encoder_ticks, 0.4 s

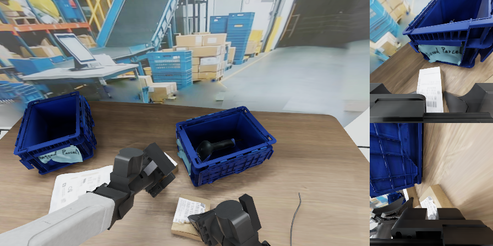R joints 29 74 22 9 -1 90, 263 -23 42, 64 38 -67, -59 -32 -74, 0. L joints -16 95 46 13 10 34, 407 99 48, 71 -39 -58, -66 -67 -36, 74. Camera 100 -10 607, 70 1 -71, 1 -100 -1
2375,2884,2301,2156,2032,3074,0,1864,3128,2573,2191,2165,2431,74

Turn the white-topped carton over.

2224,2783,2237,2013,1958,2946,0,1865,3175,2575,2167,2164,2423,74
